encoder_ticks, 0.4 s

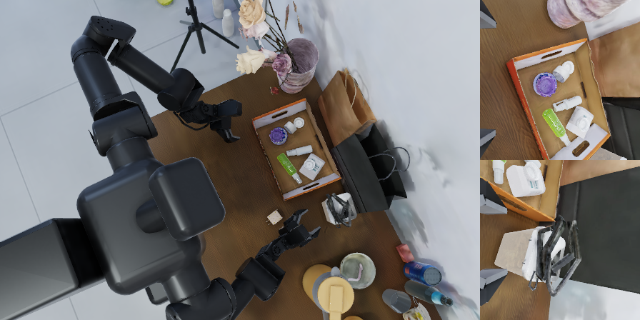R joints 28 -24 13 -123 -22 27 -16, 383 -189 137, 85 13 -50, 16 -99 1, 65. L joints 12 78 -36 -135 69 20 32, 308 222 160, 59 -27 -76, -42 -91 0, 106. Camera 183 -98 1488, 5 15 -99, 90 -43 -2
2368,1771,2193,650,1800,2352,1871,65,2182,2938,1635,511,2829,2272,2417,106

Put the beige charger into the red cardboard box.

2387,1787,2226,586,1773,2511,1813,64,2285,3112,1592,537,2815,2049,2361,107
